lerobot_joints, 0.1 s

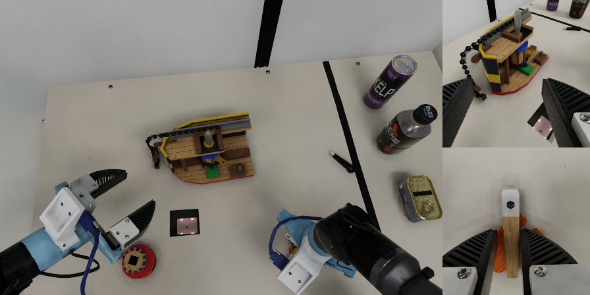R joints 22 76 -31 1 50 -112, 159 -219 21, -1 0 -100, 73 68 0, 22. L joints -5 70 -25 84 -43 -57, 281 104 155, 57 -71 -41, -78 -62 0, 71. Camera 121 -39 710, 38 -4 -92, -11 -99 0
{"right_j1.pos": 21.6, "right_j2.pos": 75.7, "right_j3.pos": -30.9, "right_j4.pos": 0.7, "right_j5.pos": 49.9, "right_j6.pos": -111.6, "right_grip.pos": 24, "left_j1.pos": -5.3, "left_j2.pos": 69.8, "left_j3.pos": -24.9, "left_j4.pos": 84.1, "left_j5.pos": -42.6, "left_j6.pos": -57.0, "left_grip.pos": 74}

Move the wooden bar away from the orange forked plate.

{"right_j1.pos": 21.4, "right_j2.pos": 76.3, "right_j3.pos": -30.8, "right_j4.pos": 1.2, "right_j5.pos": 49.1, "right_j6.pos": -111.5, "right_grip.pos": 0, "left_j1.pos": -5.3, "left_j2.pos": 69.8, "left_j3.pos": -24.9, "left_j4.pos": 84.1, "left_j5.pos": -42.6, "left_j6.pos": -57.0, "left_grip.pos": 75}
